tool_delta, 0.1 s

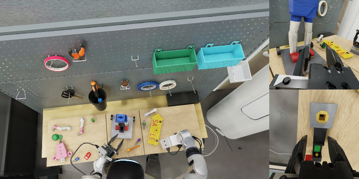R 245 1186 143, -1 100 -2, -25 2 97, 41. L -70 1132 156, 61 -9 79, 79 1 -61, 34. Camera 1257, 1 93 36, 100 -1 0

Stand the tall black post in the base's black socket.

R489504505498497502501 L500500500500500500501
